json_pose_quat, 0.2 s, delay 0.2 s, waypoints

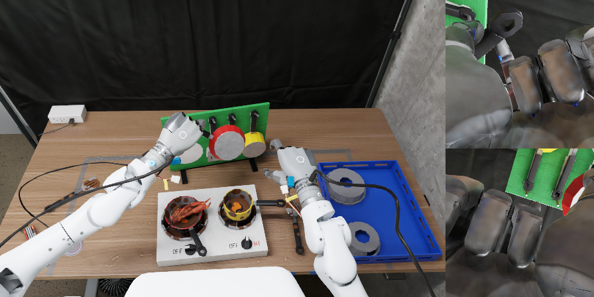R 513 -162 271, 62 19 -77, -78 31 -55, 57, tips -69 -129 234, -66 -198 235, -30 -144 134, -9 -147 130, 10 -154 122. L 607 61 314, 86 2 -50, 43 -53 73, 15, tips -57 157 221, -58 181 223, -30 153 127, -9 155 124, 10 161 115. Camera -88 3 1013, 66 -3 -75, -4 -100 0
{"right": {"position": [0.513, -0.162, 0.271], "rotation": [0.320, -0.573, 0.744, -0.121], "gripper": 0.057, "thumb": [-0.069, -0.129, 0.234], "index": [-0.066, -0.198, 0.235], "middle": [-0.030, -0.144, 0.134], "ring": [-0.009, -0.147, 0.130], "little": [0.010, -0.154, 0.122]}, "left": {"position": [0.607, 0.061, 0.314], "rotation": [0.236, 0.756, 0.424, 0.440], "gripper": 0.015, "thumb": [-0.057, 0.157, 0.221], "index": [-0.058, 0.181, 0.223], "middle": [-0.030, 0.153, 0.127], "ring": [-0.009, 0.155, 0.124], "little": [0.010, 0.161, 0.115]}}

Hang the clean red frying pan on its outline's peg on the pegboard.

{"right": {"position": [0.501, -0.273, 0.227], "rotation": [0.196, -0.510, 0.834, -0.078], "gripper": 0.059, "thumb": [-0.069, -0.130, 0.234]}, "left": {"position": [0.605, 0.072, 0.294], "rotation": [0.162, 0.799, 0.266, 0.515], "gripper": 0.000, "index": [-0.058, 0.182, 0.223]}}
